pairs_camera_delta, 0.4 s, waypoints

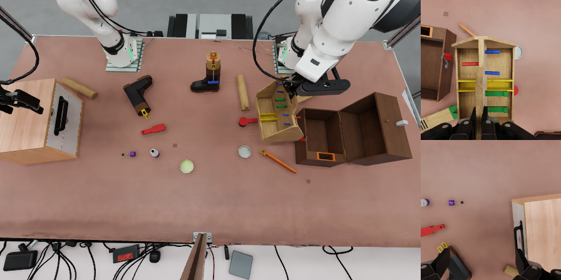R -567 -89 572, -4 30 95, -100 -1 -4, 88. L 288 -159 643, 2 33 94, -100 6 0, 9. Camera 936, 0 -32 -95

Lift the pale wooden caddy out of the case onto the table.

R: position x=+0 y=+0 z=+0 grip=+1 | L: position x=-172 y=-1 z=+21 rotation rx=+0.4 ry=-2.7 rz=-4.9 grip=-9
